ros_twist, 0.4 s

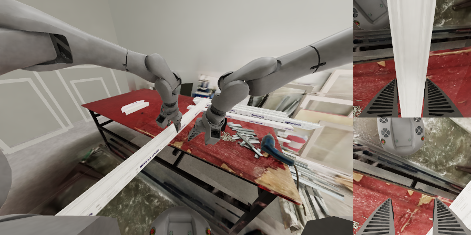R 304 -84 212, 32 16 -93, 7 98 19, 90. L 417 52 222, 44 -3 -90, 51 83 23, 61. Base. Camera -103 26 595, 87 1 -50, 1 -100 0

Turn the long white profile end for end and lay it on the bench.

right_twist: {linear: {x: 0.098, y: -0.059, z: 0.017}, angular: {x: 0.06, y: 0.19, z: -0.24}}
right_gripper: {position: 0.092}
left_twist: {linear: {x: 0.000, y: 0.000, z: 0.000}, angular: {x: 0.00, y: 0.00, z: 0.00}}
left_gripper: {position: 0.023}
cmd_vel: {linear: {x: 0.000, y: 0.000}, angular: {z: 0.000}}
